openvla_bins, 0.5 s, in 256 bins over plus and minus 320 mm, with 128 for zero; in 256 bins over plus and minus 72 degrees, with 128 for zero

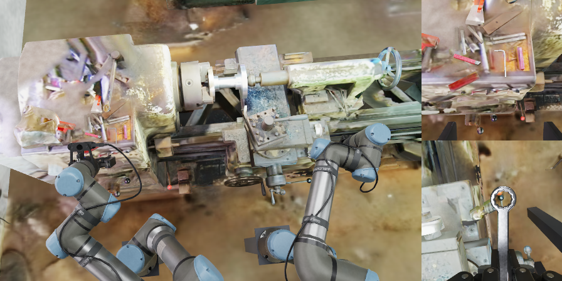R 530 60 1440, -6 28 96, -4 96 -28, 12. L -412 66 1269, -5 -19 98, 100 -8 3, 88. Camera 1410, 0 -29 -96

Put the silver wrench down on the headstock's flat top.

111 158 105 129 136 162 0 128 128 128 128 128 128 255
